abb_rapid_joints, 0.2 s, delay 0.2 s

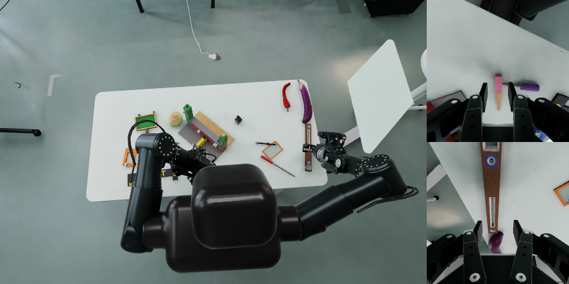R joints 99 -65 -68 95 -52 -6 -4, 329 -468 91, 50 -8 -86, 16 99 0, 50. L joints -102 -9 38 -100 -33 28 29, 236 60 55, 12 3 -99, -39 92 -2, 32. Camera 9 17 1214, 31 -1 -95, -7 -100 -1
T_ROB_R: MoveAbsJ [99.0,-65.5,-67.8,94.7,-51.5,-5.8,-4.1], vmax, fine, tool0;
T_ROB_R: g_MoveTo 49.7;
T_ROB_L: MoveAbsJ [-101.5,-9.0,37.5,-99.5,-33.2,28.2,28.6], vmax, fine, tool0;
T_ROB_L: g_MoveTo 32.3;

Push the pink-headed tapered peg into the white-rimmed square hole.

T_ROB_R: MoveAbsJ [97.4,-65.0,-67.4,92.2,-49.9,-5.1,-3.1], vmax, fine, tool0;
T_ROB_R: g_MoveTo 50.2;
